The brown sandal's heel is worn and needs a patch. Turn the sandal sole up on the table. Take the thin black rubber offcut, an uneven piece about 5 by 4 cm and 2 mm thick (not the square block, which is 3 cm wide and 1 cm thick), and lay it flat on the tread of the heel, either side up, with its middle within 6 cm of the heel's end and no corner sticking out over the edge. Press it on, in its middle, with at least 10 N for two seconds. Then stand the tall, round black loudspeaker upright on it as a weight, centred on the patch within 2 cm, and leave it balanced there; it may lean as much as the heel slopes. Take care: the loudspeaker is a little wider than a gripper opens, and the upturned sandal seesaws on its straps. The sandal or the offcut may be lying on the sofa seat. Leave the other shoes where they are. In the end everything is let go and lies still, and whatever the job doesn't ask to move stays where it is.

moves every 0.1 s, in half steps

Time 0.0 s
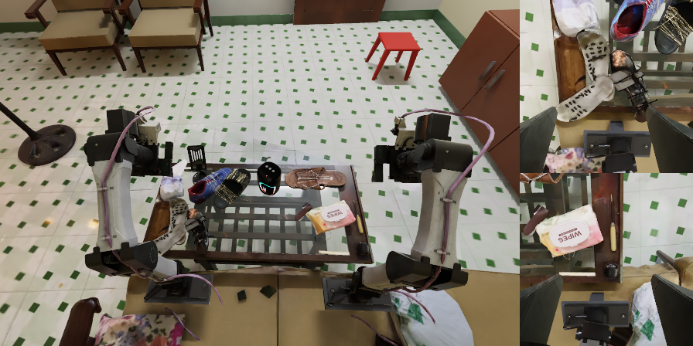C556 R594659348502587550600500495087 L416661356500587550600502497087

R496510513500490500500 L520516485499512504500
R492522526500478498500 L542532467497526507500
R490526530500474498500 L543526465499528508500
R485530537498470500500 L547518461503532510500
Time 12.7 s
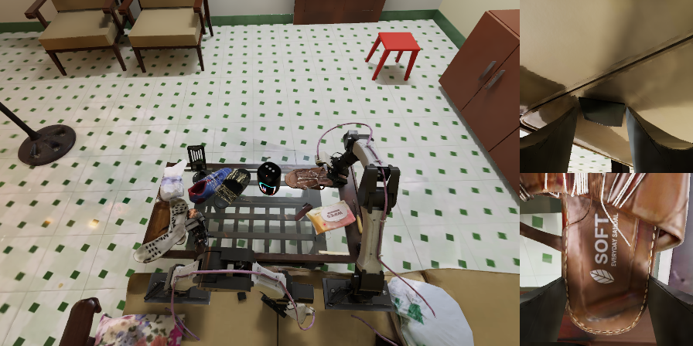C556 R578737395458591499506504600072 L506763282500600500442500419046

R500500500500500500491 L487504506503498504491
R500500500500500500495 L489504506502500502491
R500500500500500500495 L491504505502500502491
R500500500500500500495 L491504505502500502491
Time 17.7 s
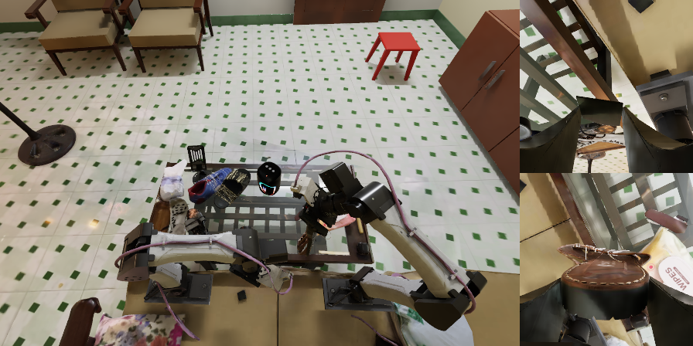C556 R536681323451585521543503590070 L482711296500600500454500411040

R487498494504506497500
R491494497504506499500
R496490501506506501500
R499490504506506501500
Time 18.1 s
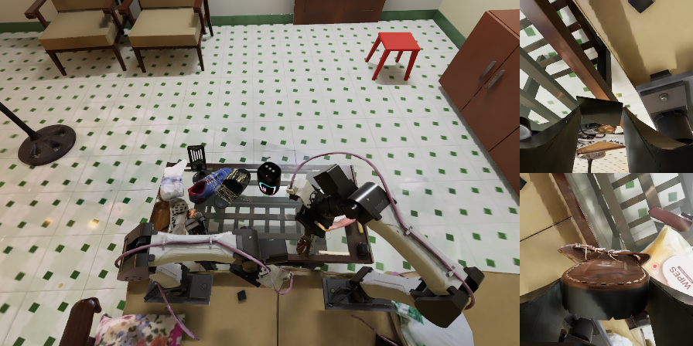C556 R535682322453586521544502590070 L482711296500600500454500411040

R499488504507504503500
R499488504507504503500
R498488502507504503500
R498488502507504503500
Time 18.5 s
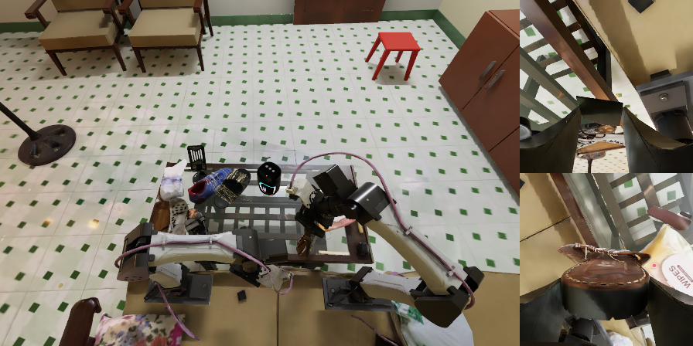C556 R535682323454586521545502589070 L482711296500600500454500411040

R498488502505502503500
R500490502
R500490500
R500492500
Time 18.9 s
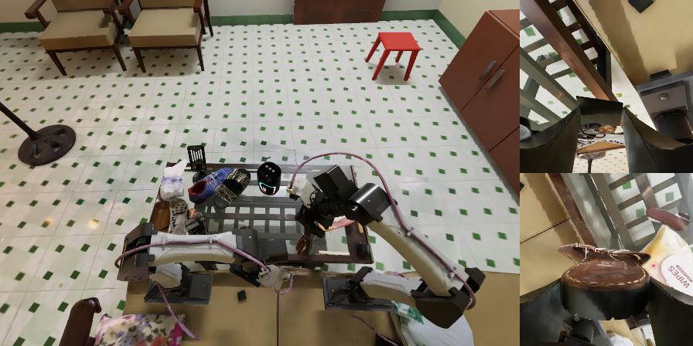C556 R535681323454586523546501589070 L482711296500600500454500411040

R500494502
R498496502
R498496502
hold
hold
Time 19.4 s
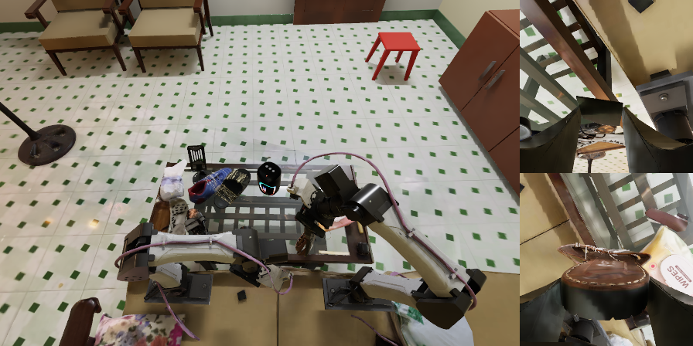C556 R535680323453585523546501589070 L482711296500600500454500411040

hold
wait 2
R476512514500500498490
R451524525
R447528526
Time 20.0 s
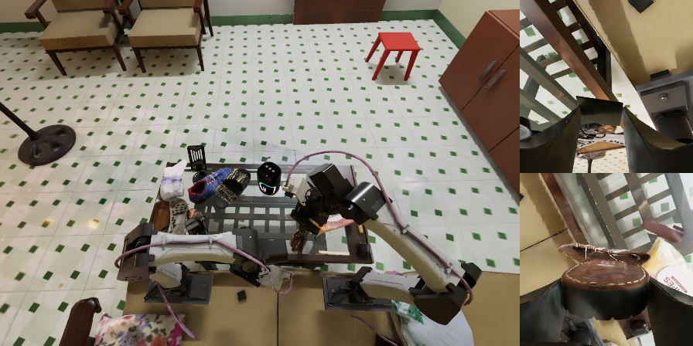C556 R530681326452584525545500590070 L482711296500600500454500411040

R447534524490502489490
R444532529489504483490
R438532530489504483490
R438538530489504481490
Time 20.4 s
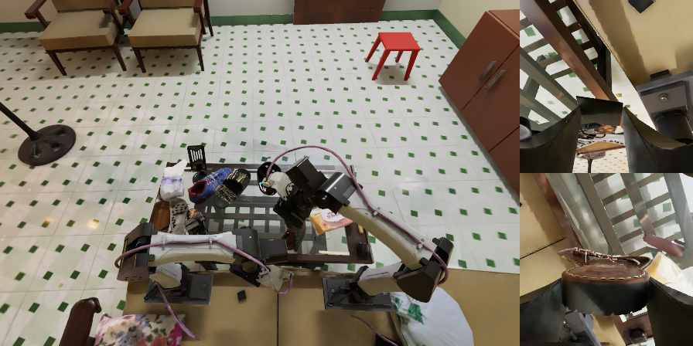C556 R520684331457588522544500590070 L482711296500600500454500411040

R438542532487504478490
R438546532486504476490
R440552529486504474490
R443558527486502472490
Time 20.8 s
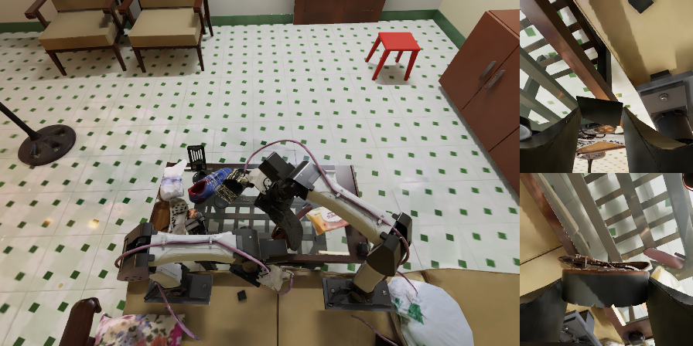C556 R510689337466592517545500589070 L482710296500600500454500411040

R441562527486502472490
R462550516489502479490
R466554513491502481490
R466558513489504477490
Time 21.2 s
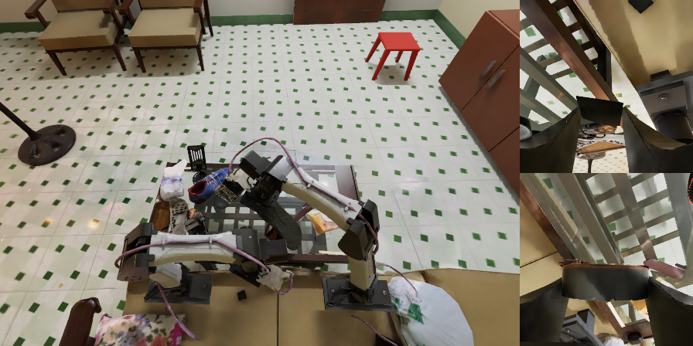C556 R500696342476596511545501589069 L482710296500600500454500411040

R454576517486502474490
R467568511489502479490
R473570508491502479490
R475572506491502477490
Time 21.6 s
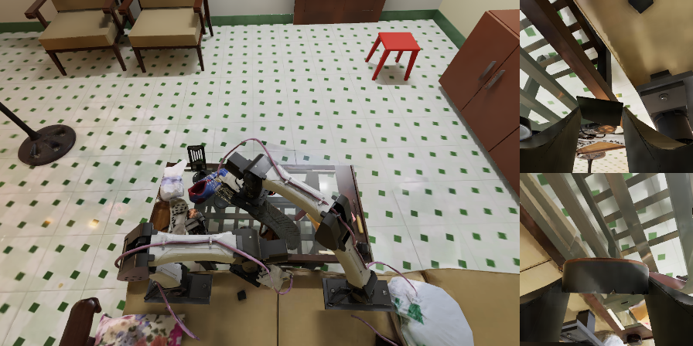C556 R494703345483598508545501589069 L482710296500600500454500411039

R467588509488502475490
R476576504491502479490
R484574500493502483490
R490568500494504485490
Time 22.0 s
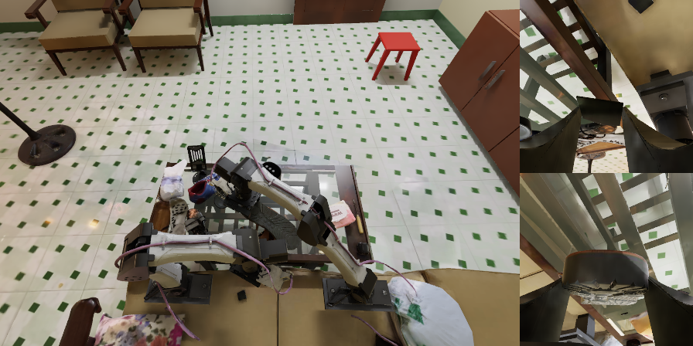C556 R487714348490599505545500589069 L482710296500600500454500411039

R491570497494504485490
R491572497494502485490
R497554492494502487490
R500550490494502487490
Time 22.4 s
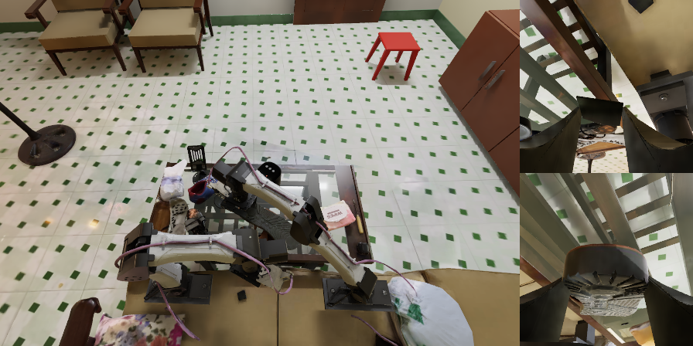C556 R485720350493600505545499589069 L482710296500600500454500411039

R504546489496502486490
R504548489496502486490
R504550489496502486490
R504554489494502487490
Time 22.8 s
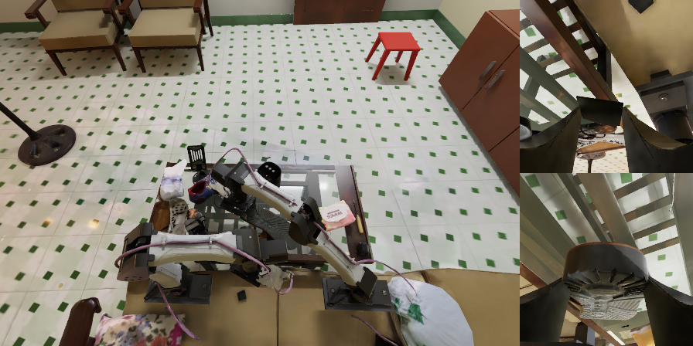C556 R484722350493600505545498589069 L482710296500600500454500411039

R504554489494502487490
R506554489494502487490
R506550487496502486490
R508546487496502486490
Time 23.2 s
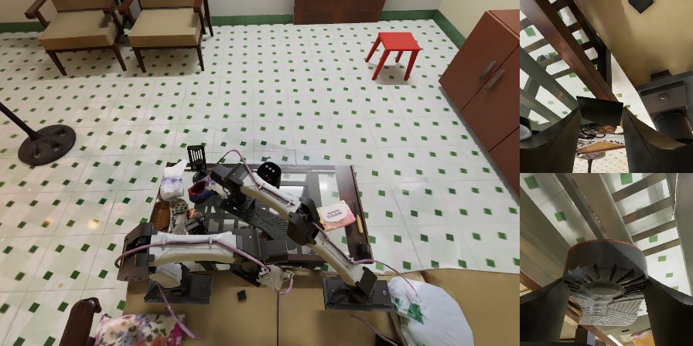C556 R483725350494600505546498589069 L482710296500600500454500411039

R510542486494502487490
R510540486494502487490
R510540486494502489490
R512536486494502489490
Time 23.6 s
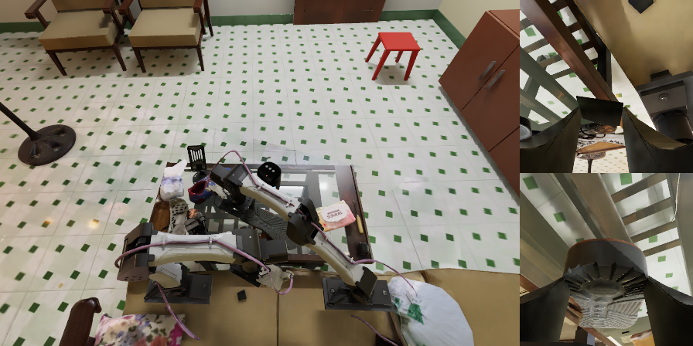C556 R483726351494600505546498589069 L482710296500600500454500411039

R514534484494502489490
R514528484494502489490
R512522486495500491490
R509516491497500492490
